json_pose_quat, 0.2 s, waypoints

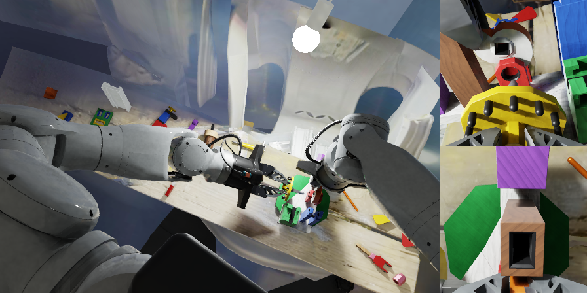R 371 -44 135, -1 0 -100, 31 -95 0, 12. L 330 27 102, 38 -79 -48, -92 -29 -26, 13. Camera 78 26 972, 27 19 -94, 59 -81 0
{"right": {"position": [0.371, -0.044, 0.135], "rotation": [0.002, -0.988, -0.155, 0.003], "gripper": 0.012}, "left": {"position": [0.330, 0.027, 0.102], "rotation": [0.205, 0.651, -0.561, 0.469], "gripper": 0.013}}

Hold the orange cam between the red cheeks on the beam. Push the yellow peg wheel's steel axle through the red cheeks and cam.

{"right": {"position": [0.369, -0.045, 0.127], "rotation": [0.002, -0.988, -0.155, 0.006], "gripper": 0.000}, "left": {"position": [0.330, 0.027, 0.103], "gripper": 0.000}}
